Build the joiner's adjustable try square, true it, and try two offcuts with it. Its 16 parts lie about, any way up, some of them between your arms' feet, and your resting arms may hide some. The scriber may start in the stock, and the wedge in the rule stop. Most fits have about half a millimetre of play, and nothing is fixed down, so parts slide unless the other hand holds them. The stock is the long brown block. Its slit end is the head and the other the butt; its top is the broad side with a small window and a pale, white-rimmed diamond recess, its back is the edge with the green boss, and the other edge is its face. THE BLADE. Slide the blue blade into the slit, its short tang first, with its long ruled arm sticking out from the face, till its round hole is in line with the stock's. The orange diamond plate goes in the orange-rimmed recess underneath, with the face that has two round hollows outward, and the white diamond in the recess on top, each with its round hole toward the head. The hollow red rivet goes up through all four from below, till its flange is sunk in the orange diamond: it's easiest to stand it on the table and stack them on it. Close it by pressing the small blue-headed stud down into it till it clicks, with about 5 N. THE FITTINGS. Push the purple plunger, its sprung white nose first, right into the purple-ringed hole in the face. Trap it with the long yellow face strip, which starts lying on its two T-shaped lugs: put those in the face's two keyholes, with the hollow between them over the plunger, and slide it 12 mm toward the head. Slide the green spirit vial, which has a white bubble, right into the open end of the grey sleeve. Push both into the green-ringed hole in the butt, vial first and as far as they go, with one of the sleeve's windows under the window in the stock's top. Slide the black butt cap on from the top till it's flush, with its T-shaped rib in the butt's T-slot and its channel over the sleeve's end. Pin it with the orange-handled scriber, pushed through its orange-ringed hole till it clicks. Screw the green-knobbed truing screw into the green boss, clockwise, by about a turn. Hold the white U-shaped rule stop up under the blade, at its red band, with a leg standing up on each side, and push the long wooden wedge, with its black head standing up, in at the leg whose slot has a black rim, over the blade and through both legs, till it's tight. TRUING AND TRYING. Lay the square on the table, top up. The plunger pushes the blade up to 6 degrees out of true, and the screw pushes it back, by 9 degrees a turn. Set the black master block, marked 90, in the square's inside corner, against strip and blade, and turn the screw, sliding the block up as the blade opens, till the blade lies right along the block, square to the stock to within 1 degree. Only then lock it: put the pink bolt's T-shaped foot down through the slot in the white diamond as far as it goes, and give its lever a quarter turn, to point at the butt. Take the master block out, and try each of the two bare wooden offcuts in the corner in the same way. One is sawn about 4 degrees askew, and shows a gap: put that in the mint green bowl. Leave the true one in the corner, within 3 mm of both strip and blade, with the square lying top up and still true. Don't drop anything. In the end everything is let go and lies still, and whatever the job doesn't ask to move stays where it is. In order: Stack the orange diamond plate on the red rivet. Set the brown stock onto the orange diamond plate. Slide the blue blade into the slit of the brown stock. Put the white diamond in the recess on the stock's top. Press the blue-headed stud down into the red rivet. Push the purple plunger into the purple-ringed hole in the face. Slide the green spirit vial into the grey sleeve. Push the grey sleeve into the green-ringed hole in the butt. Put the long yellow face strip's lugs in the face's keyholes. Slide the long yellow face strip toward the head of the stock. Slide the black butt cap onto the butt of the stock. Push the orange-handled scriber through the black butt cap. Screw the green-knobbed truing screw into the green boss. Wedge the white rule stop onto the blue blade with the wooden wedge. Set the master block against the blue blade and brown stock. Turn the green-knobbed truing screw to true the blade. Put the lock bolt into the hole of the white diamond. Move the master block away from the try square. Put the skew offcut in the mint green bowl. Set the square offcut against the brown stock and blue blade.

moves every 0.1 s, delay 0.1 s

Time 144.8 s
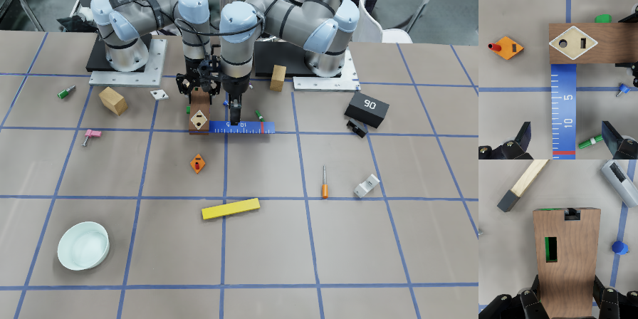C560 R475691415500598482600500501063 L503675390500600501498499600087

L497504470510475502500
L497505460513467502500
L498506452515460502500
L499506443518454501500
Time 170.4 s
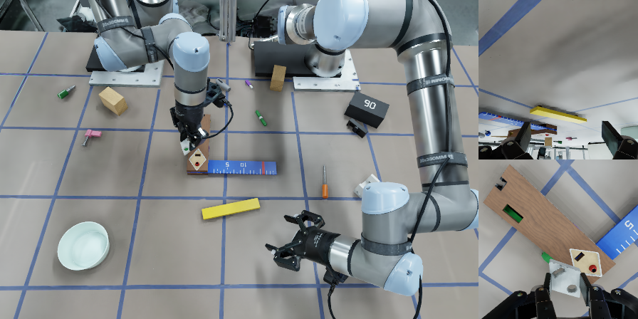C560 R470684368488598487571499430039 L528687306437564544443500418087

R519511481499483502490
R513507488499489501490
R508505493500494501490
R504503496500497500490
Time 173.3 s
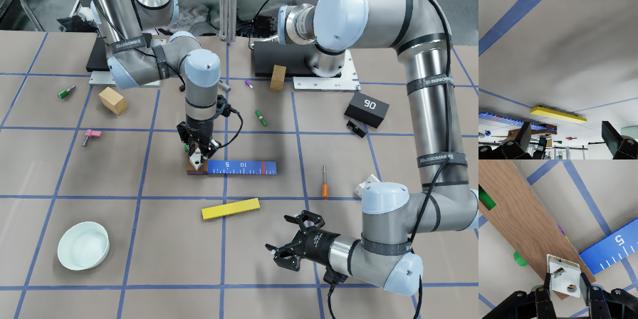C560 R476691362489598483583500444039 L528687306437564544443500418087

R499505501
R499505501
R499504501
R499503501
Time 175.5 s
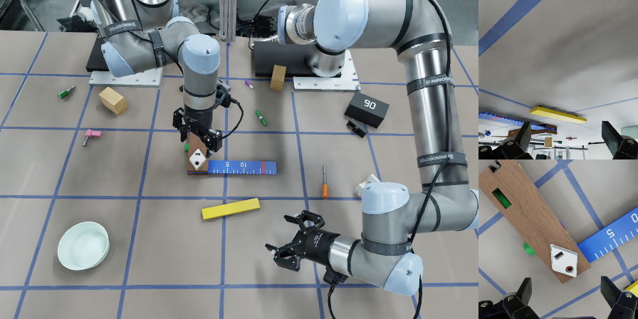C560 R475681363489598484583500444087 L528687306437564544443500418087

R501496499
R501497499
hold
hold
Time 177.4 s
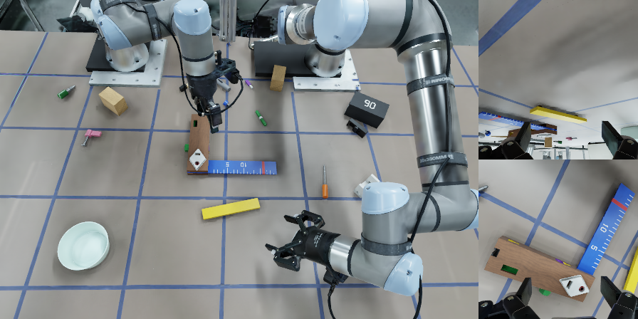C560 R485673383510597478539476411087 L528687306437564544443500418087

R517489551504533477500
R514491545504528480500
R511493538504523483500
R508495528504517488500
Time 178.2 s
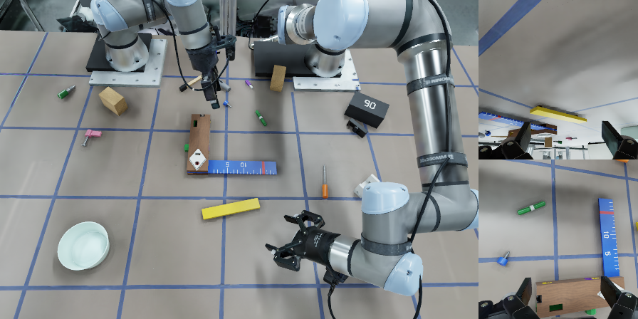C560 R491670399526594476499476403087 L528687306437564544443500418087

R500500502
hold
hold
R500504502500501499500
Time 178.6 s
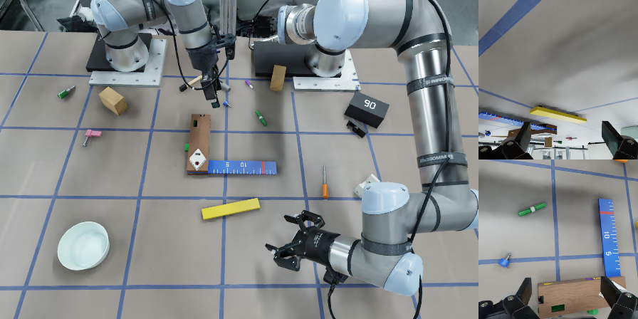C560 R491669399526593476498476403087 L528687306437564544443500418087

R502511504501503497500
R505522509502508494500
R508533516504512491500
R509542525506517488500
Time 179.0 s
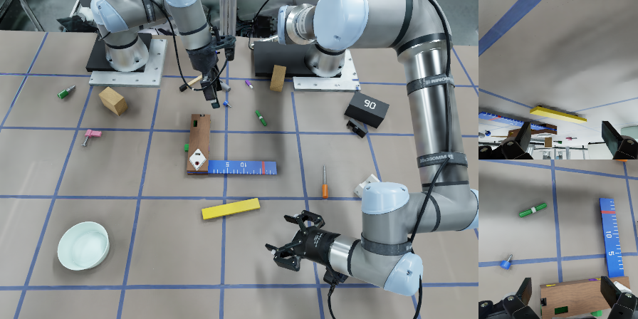C560 R491673401528593476494477403087 L528687306437564544443500418087

R509547534507520485500
R508548542509522483500
R505544548510522482500
R502538551510522482500
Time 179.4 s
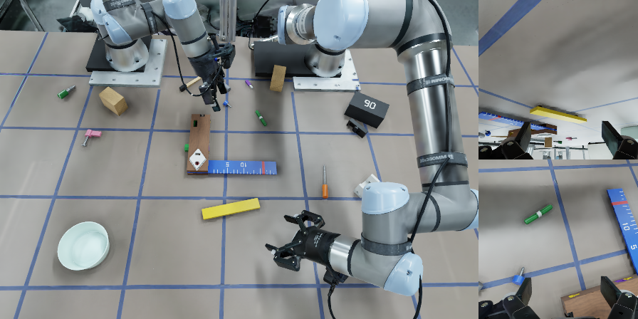C560 R493683407535591476477483404087 L528687306437564544443500418087

R500530550510520484500
R499521545509517486500
R498514535507513490500
R499508523505508493500
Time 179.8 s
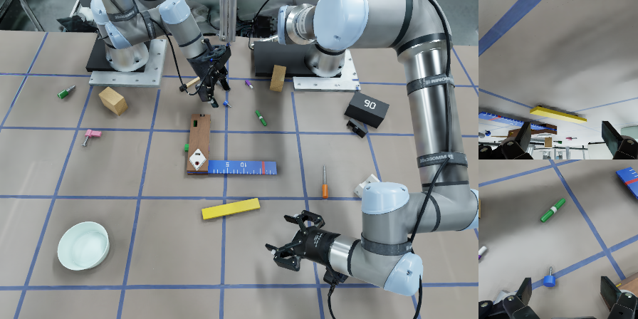C560 R494691420544587476458496409087 L528687306437564544443500418087

R499504513503504496500
R500502506501502498500
R500501503
hold
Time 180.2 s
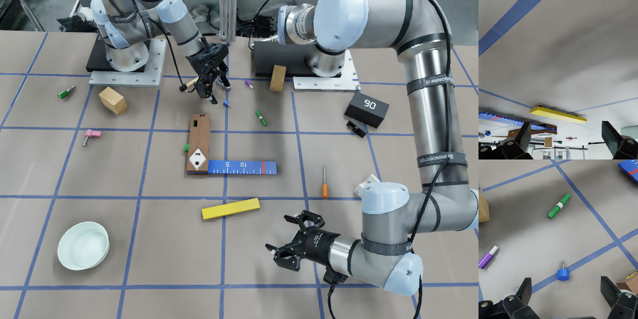C560 R494692424546586477455500411087 L528687306437564544443500418087

hold
hold
hold
hold
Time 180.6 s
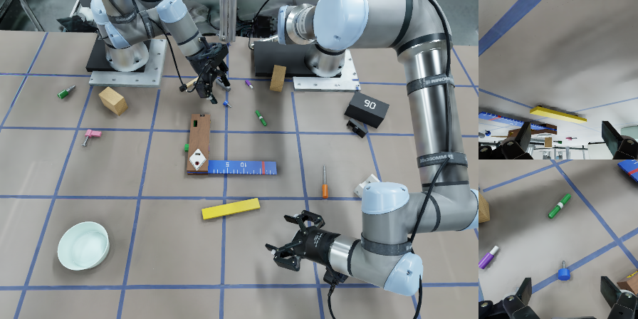C560 R494692424546586476455500411087 L528687306437564544443500418087

R500502500500501500460
R500504500500501500460
R500506500500502500460
R500507500
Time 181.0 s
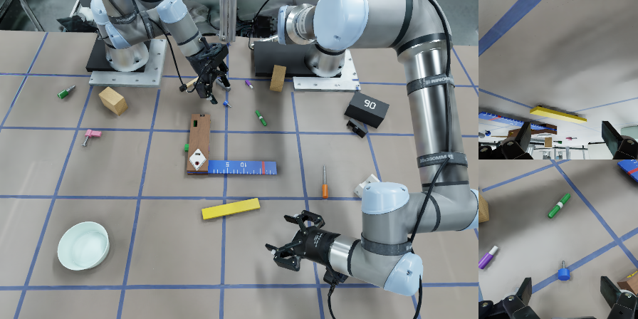C560 R494693424546586476454500411072 L528687306437564544443500418087

R500507501500502500465
R501506501500502500479
R501506501500502500491
R501505500500501500491
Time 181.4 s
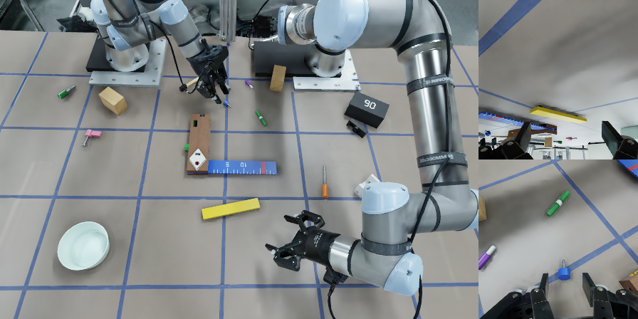C560 R494694424545586475453500412042 L528687306437564544443500418087

R501505500
R501504500
R501504499
R501504499
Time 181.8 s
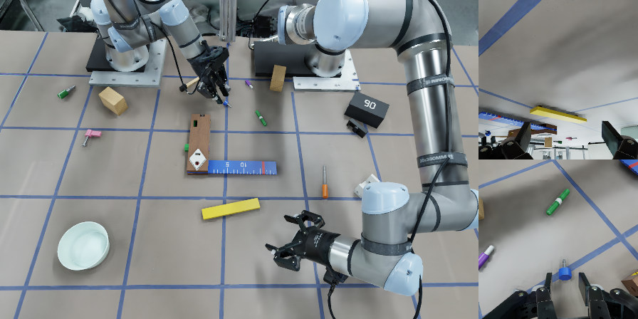C560 R494695424545586475452500412037 L528687306437564544443500418087

R501503499
R502503499
R502503499
R502503499
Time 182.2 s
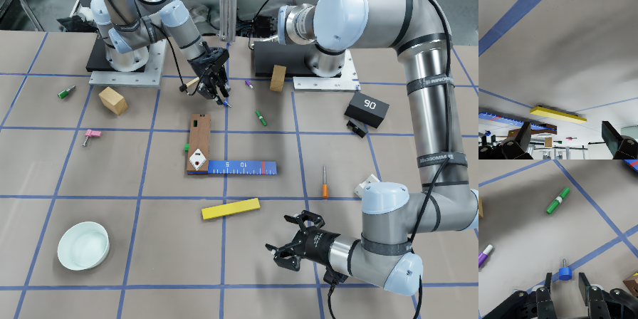C560 R494696424545586475452500412037 L528687306437564544443500418087

R502503498
R502503498
R502503498
R502502499
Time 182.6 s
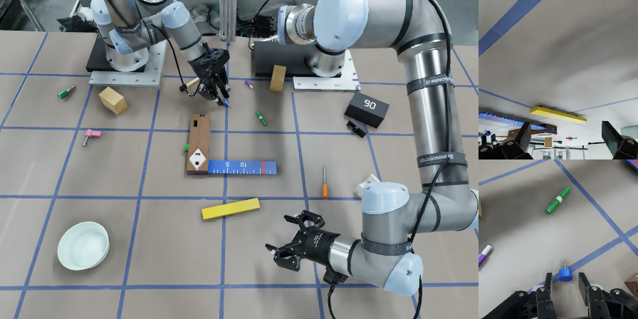C560 R495697424545586475452500412037 L528687306437564544443500418087

R502501499
hold
hold
hold
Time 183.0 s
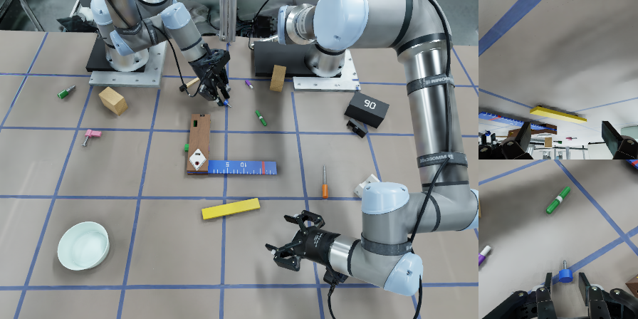C560 R495698423545586475452500412037 L528687306437564544443500418087

hold
R500500500500501500462
R500500500500501500462
R500500500500501500462
hold
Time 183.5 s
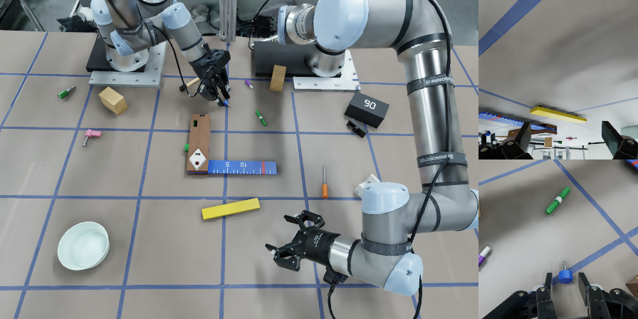C560 R495698423545586475452500412023 L528687306437564544443500418087

R500500500500500500477
R500500500500500500483
R500500500500500500483
R500500500500500500483
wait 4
R500480500
R500460500
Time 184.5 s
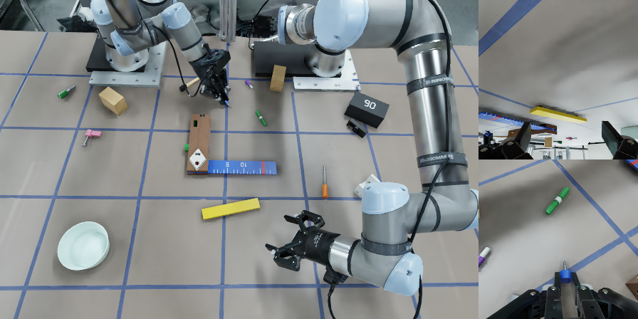C560 R495697423545586475451500413017 L528687306437564544443500418087

R500441500
R499429500
R499442501
R499459501
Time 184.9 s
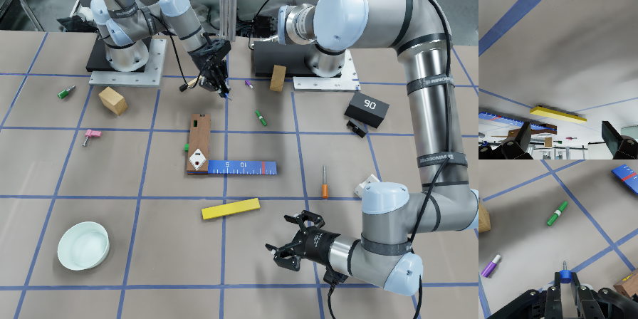C560 R495684423545586475451500413017 L528687306437564544443500418087

R499476502
R499487501
R500494501
R500497500
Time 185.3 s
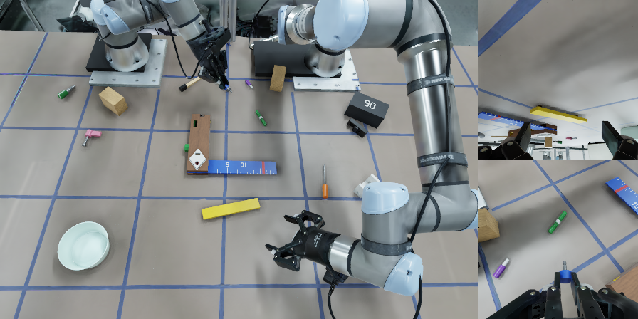C560 R495678423545586475451500413017 L528687306437564544443500418087

hold
hold
hold
hold
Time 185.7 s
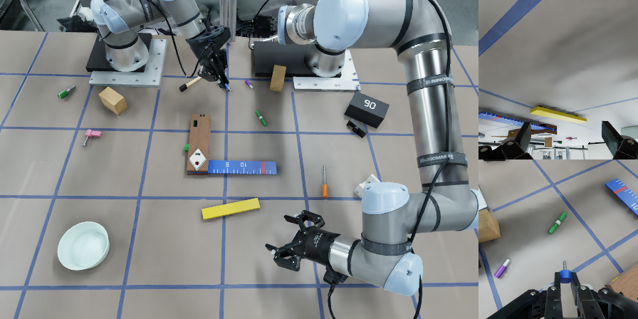C560 R495678423545586475451500413017 L528687306437564544443500418087

hold
R500501497502501500490
R502502489506506500490
R503504477513512501490
R504505463521520501490
R504506450527528502490
R502505440533534503490
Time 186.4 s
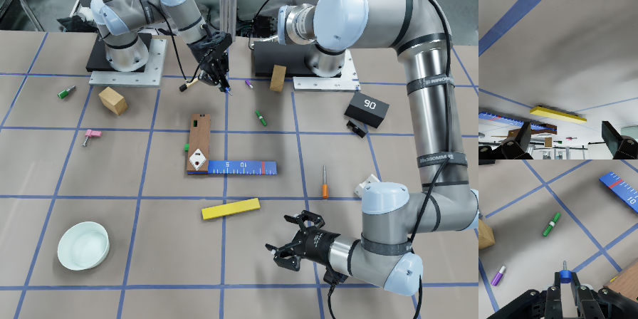C560 R496678419543588479444507418017 L528687306437564544443500418087

R499503434536539504490
R495500432538542504490
R492498435537542504490
R489495441534539504490
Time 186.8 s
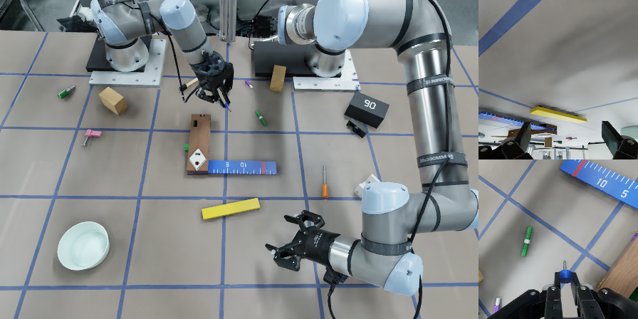C560 R495679401535593495419528448017 L528687306437564544443500418087

R489495450529534504490
R490495463522526503490
R493496476515517502490
R496498486509510502490
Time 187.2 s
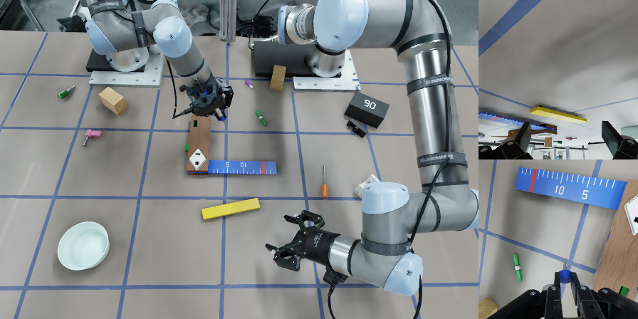C560 R493678390533594507409534478017 L528687306437564544443500418087

R498499493505505501490
R499499497503502501490
hold
hold
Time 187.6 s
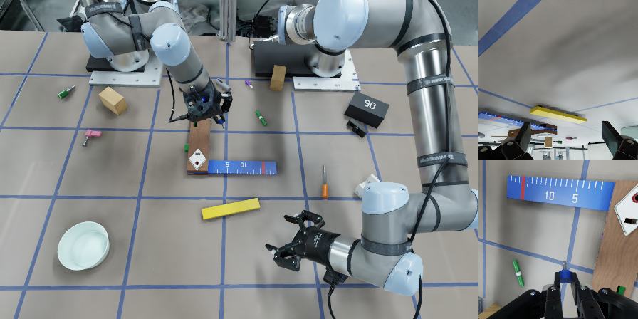C560 R492678388533594510407534483017 L528687306437564544443500418087

hold
R498501496503503500490
R494503484509512501490
R487505467520524503490
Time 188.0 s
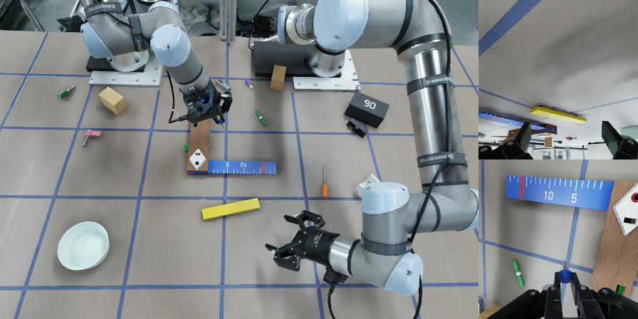C560 R492678388533594511407534486017 L528687306437564544443500418087

R479508450531537506490
R470509436540547508490
R463509429546554510490
R459508428547555511490
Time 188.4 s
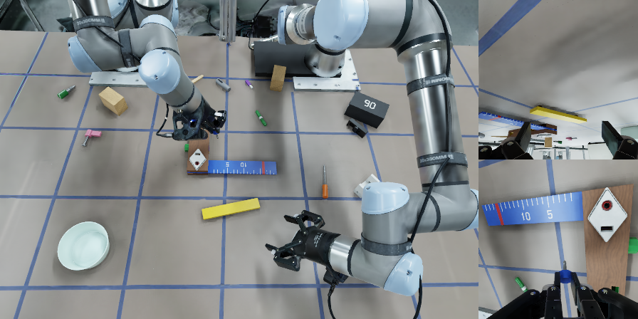C560 R487680375534590526407528524017 L528687306437564544443500418087

R459506435544550511490
R466504450535539509490
R476503467524526506490
R486502481514515503490
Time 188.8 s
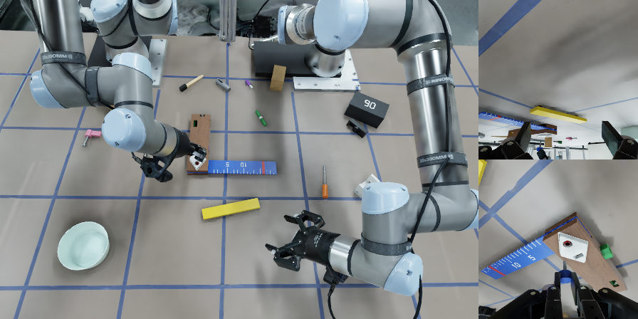C560 R478681362540583540422508562017 L528687306437564544443500418087

R493501490507508502490
R497501495503504501490
R499500498
hold
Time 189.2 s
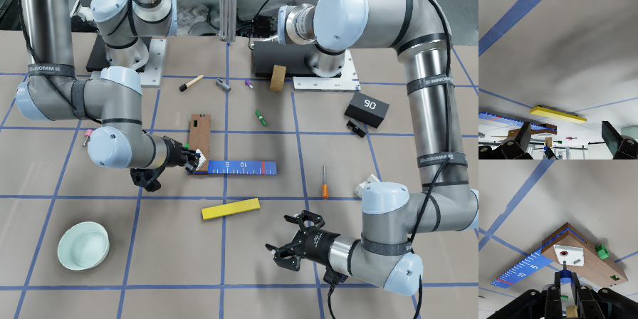C560 R475681358542580543428500569017 L528687306437564544443500418087

hold
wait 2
R500501500
R500502500
R500503501
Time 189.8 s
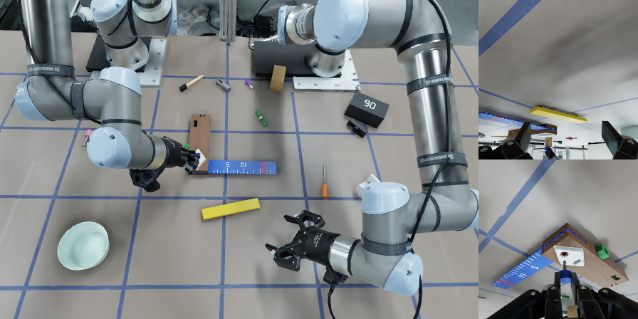C560 R475681358542580543429500570017 L528687306437564544443500418087

R500504501
R500504501
R500505501
R500505501
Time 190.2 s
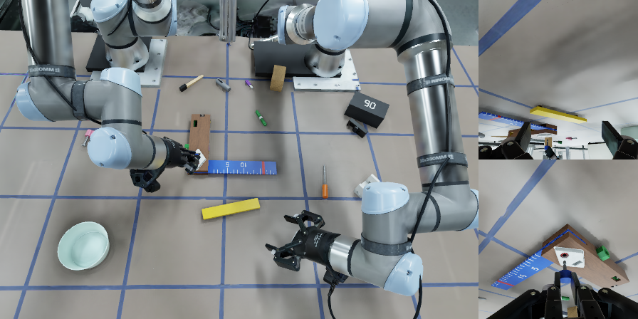C560 R475682358542580543429500570017 L528687306437564544443500418087

R500505501
R500505501
R500504501
R500504501
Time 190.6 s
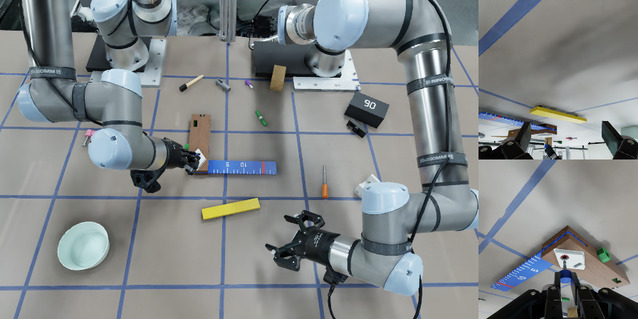C560 R475683358542580543429500570017 L528687306437564544443500418087

R500504500
R500504500
R500505500
R500504501
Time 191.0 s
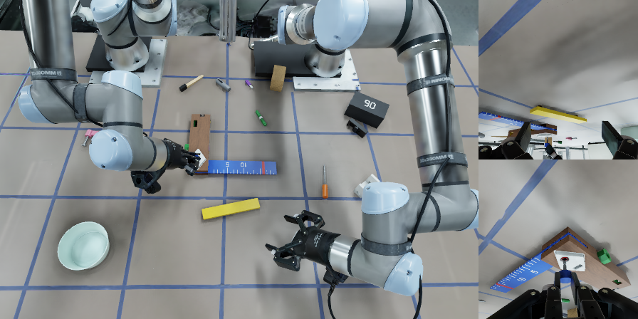C560 R475684358542580543429500570017 L528687306437564544443500418087

R500504501
R500504501
R500505501
R500505501
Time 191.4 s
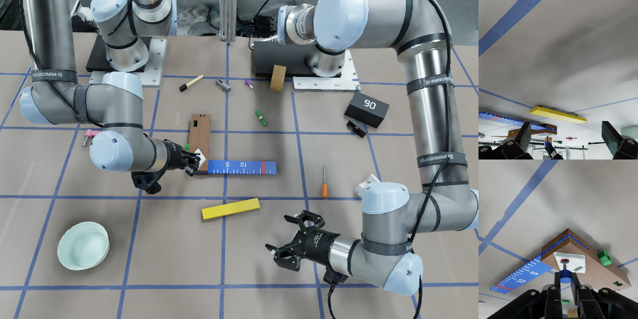C560 R475685358542580543429500570017 L528687306437564544443500418087

R500505501
R500504501
R500504500
R500504500
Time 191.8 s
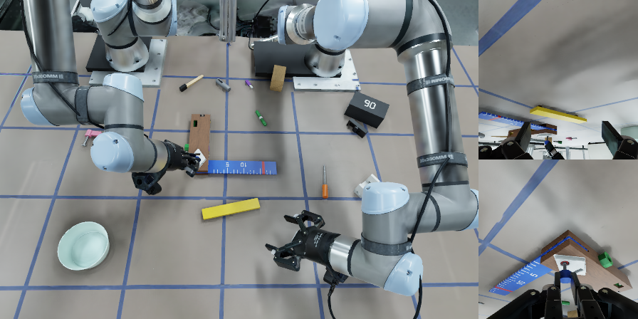C560 R475686358542580543429500570017 L528687306437564544443500418087

R500505500
R500504500
R500505501
R500504501
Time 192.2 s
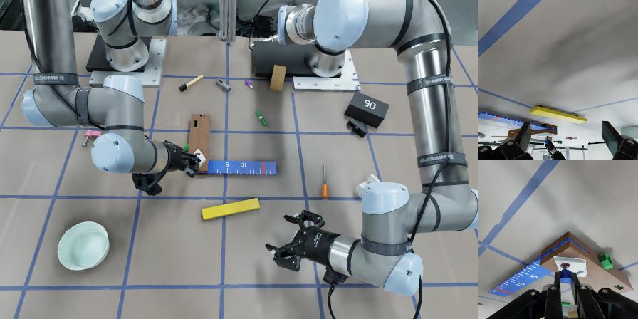C560 R475687358542580543429500570017 L528687306437564544443500418087

R500505501
R500505501
R500504501
R500504500
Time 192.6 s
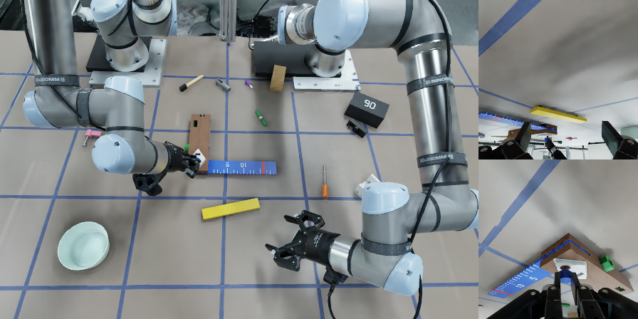C560 R475688358542580543429500570017 L528687306437564544443500418087

R500504500
R500505500
R499505500
R499505501
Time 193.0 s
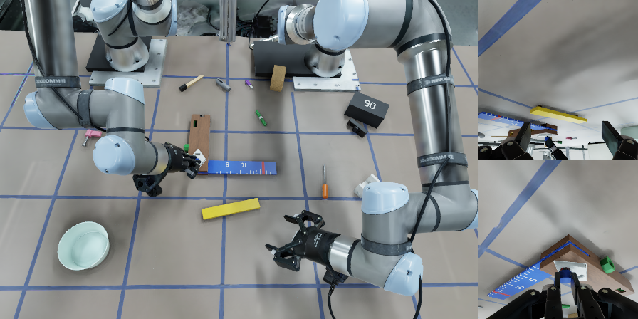C560 R475688358542580543429500570017 L528687306437564544443500418087

R499503501
R500502501
R500502500
R500501500
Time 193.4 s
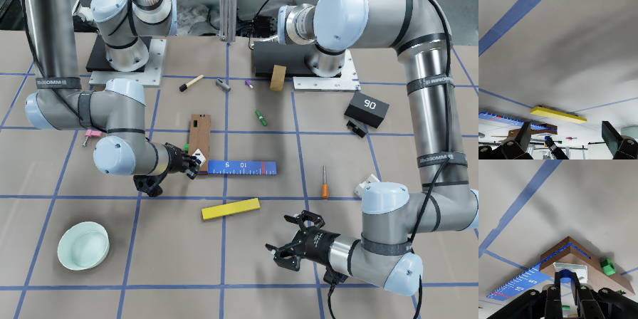C560 R475689358542580543429500570017 L528687306437564544443500418087

hold
R500501500499500500520
R500501500500500500520
R500501500499500500520
R500501500500500500520
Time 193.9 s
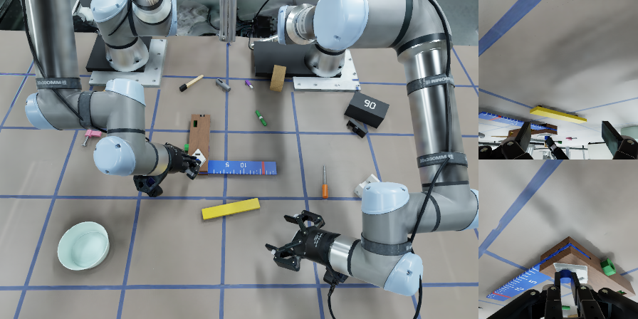C560 R475689358542580543429501570025 L528687306437564544443500418087

R500487501500500500512
R500474501
R500452500500500500540
R500433499499500500540
